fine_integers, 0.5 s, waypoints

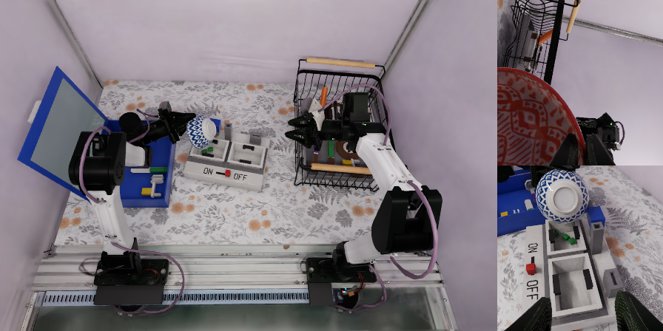R 349 -151 248, 33 85 -42, 93 -37 -1, 37. L 437 149 188, 41 -91 7, 18 16 97, 6. Camera -165 8 937, 50 -4 -87, -2 -100 4
34947,-15136,24848,-18472,-12431,-11759,3692,43717,14859,18850,14243,4830,1528,644

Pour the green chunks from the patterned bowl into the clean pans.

34934,-15140,24836,-18490,-12411,-11740,3792,43056,14783,17980,14428,5084,1321,0
